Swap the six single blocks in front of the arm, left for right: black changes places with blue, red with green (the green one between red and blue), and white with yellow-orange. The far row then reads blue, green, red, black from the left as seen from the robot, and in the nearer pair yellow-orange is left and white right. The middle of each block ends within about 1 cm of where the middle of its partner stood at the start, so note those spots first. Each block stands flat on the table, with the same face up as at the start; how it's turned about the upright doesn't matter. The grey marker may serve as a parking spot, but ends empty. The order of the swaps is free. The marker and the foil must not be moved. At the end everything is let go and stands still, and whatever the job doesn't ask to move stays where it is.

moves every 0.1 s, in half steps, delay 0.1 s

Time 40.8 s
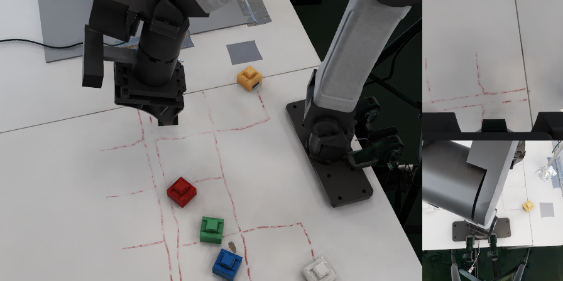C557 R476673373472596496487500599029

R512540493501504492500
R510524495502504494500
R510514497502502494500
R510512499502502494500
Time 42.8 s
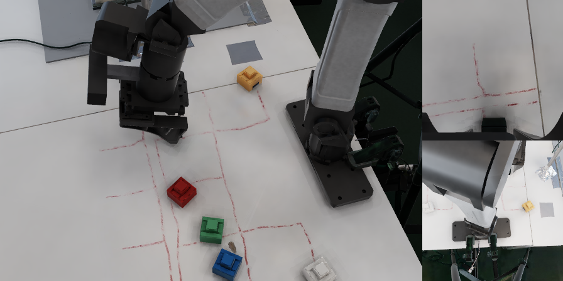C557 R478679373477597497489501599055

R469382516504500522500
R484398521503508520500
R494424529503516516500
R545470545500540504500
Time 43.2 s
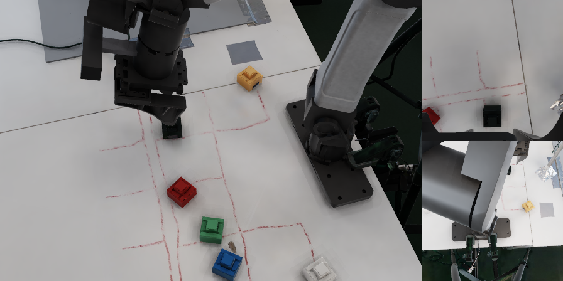C557 R477666373473596498490500600055

R590500555498560498500
R626508575498586498500
R643506584498602498500
R646496603502620502500
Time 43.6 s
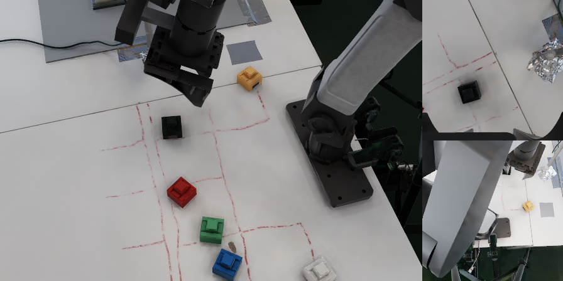C557 R493667383475597506525501597055

R653494615506632504500
R591508567502580500500
R523520510498520496500
R485518485496490500500
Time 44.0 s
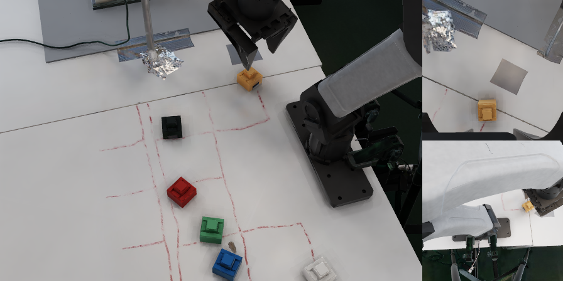C557 R514667399484597521575498566055

R487510489498492502500
R496502496
R496500498
R494500498
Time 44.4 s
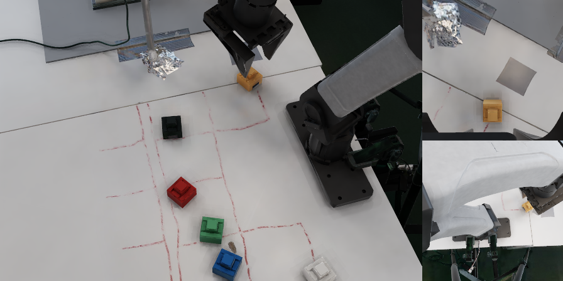C557 R512669398484597519573499568055

R494500498
R496500498
R496498498
hold
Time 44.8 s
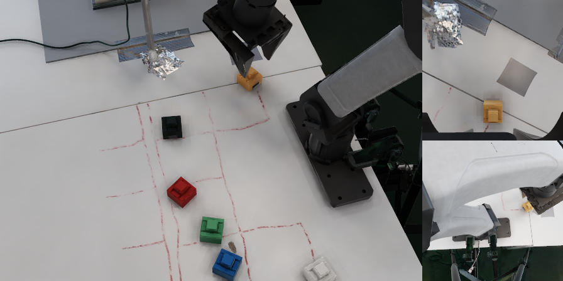C557 R512669398484597519573499569055

hold
hold
hold
R498514506500502500500
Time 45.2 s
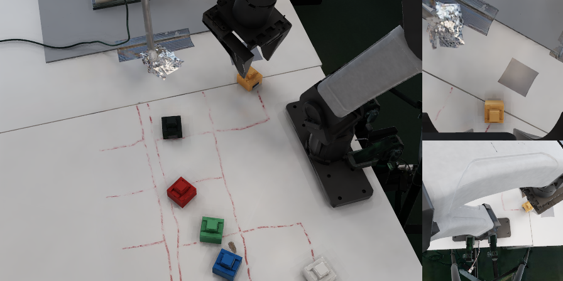C557 R512669397483597518573500569055

R497528510500504500500
R499546508
R502558504494506494500
R504552500494504494500
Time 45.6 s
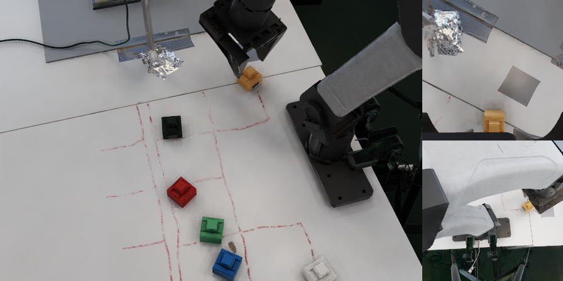C557 R510673400481596521573500568055

R504542496494502494500
R504524496496500496500
R506514498496500496500
R506510498
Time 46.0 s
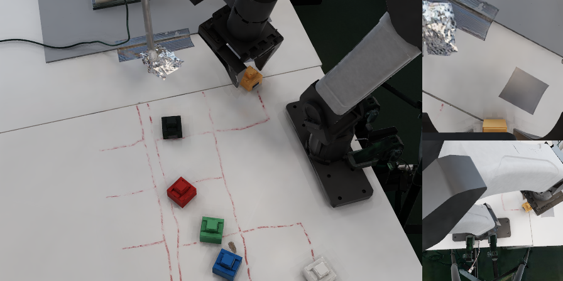C557 R509678400481596520573500568055

R504508498
R506508498
R506508498
R506506498
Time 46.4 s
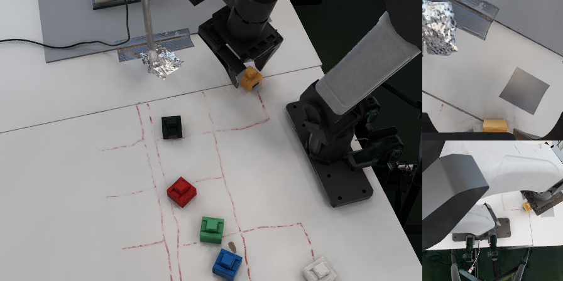C557 R509679400482596519573500568055

R504504498
hold
hold
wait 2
R500500500500500498467
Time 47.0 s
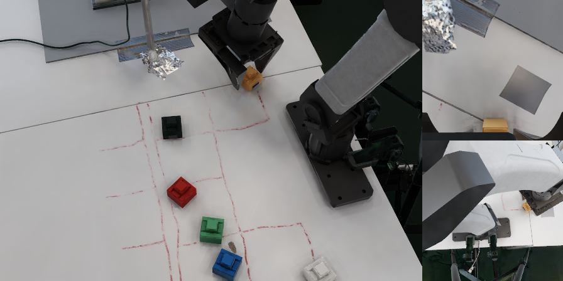C557 R510679399482597518573500568055

R500500500500500498467
R500498502500500500482
R502498502502502500494
R491468515508502503494
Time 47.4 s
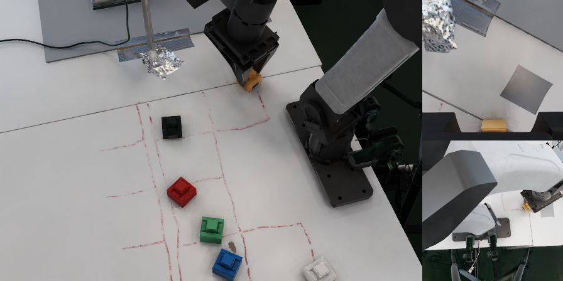C557 R510680399483597518573501568029

R480440528515500509494
R480412522515498511504
R477392520517496513500
R461404487513478511500
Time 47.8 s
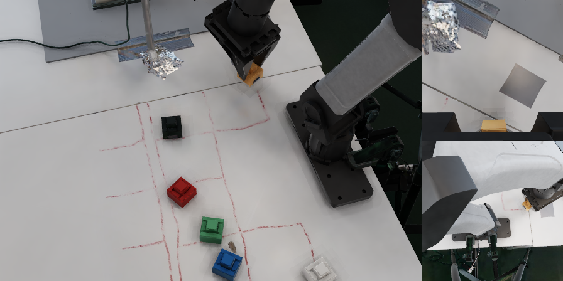C557 R510673399482597518573501568029

R443422460511460509500
R435460409504434506500
R436488374502418502500
R455500349500406500500
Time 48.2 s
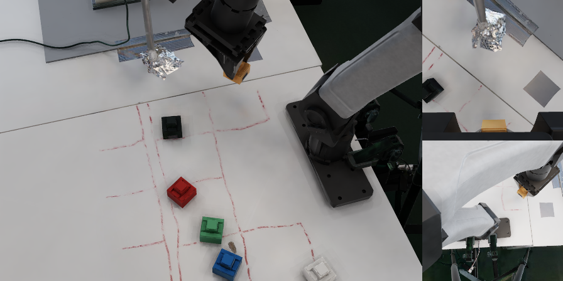C557 R502665388476596514550500586029

R478508341500404498500
R506504341500404498500
R520498344500404500500
R545494354498404502500
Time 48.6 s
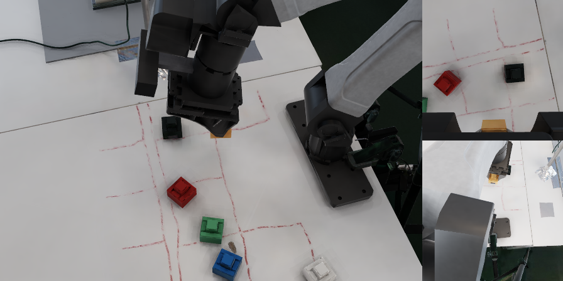C557 R497666360474597497490500599029

R564494363498406502500
R581498378498408504500
R590502389496412504500
R579526424498432502500
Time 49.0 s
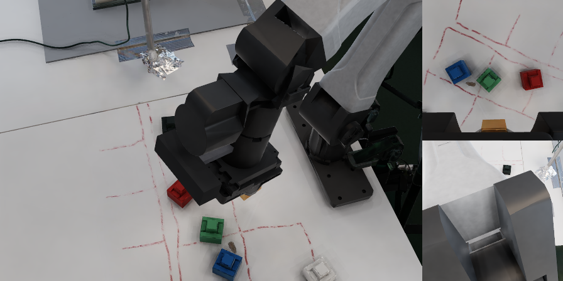C557 R508666336481597483434500575029

R560546447502452500500
R534560475504476498500
R515566489504492498500
R504550500
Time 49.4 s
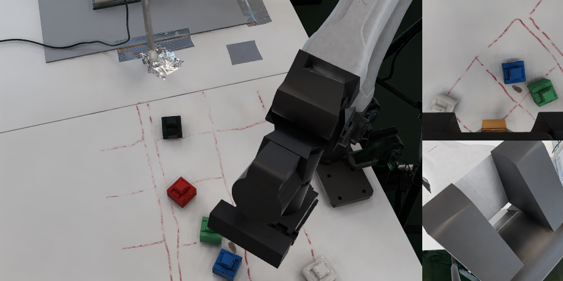C557 R517674327487597478415501553029

R502532502
R502514500
R500506498
hold
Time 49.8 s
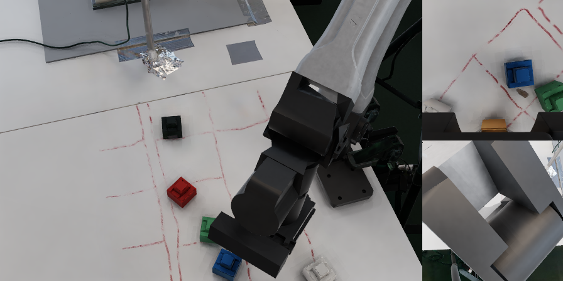C557 R518679327488597479415501553029

hold
hold
R500500498500500502526
R500500498500500502526
R491472485492500507516
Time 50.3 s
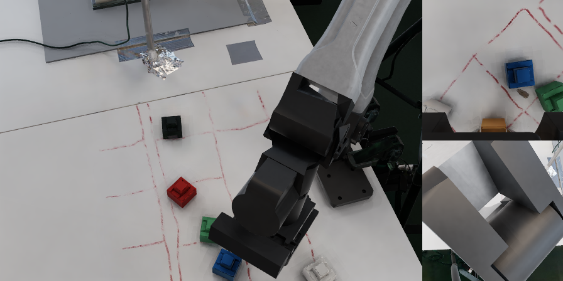C557 R518679327487597479415501553047

R482444473487502509500
R484418477487500509500
R486400479485500509500
R494408478485504509500
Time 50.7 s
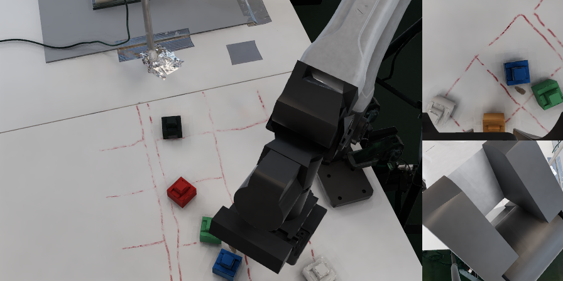C557 R518673326487597478416500554054

R502422476486510507500
R519452456488524505500
R528472440488536503500
R543482433488550503500
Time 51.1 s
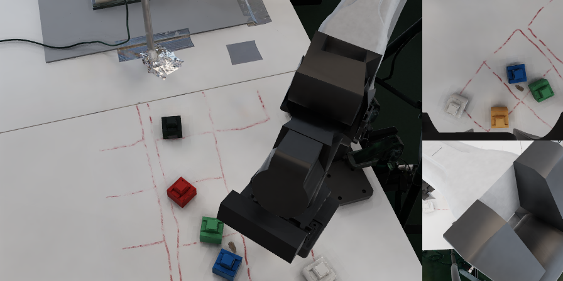C557 R521665323484595475417501556054

R551484426486562503500
R551484428484564505500
R543486433484566505500
R527504462490554505500
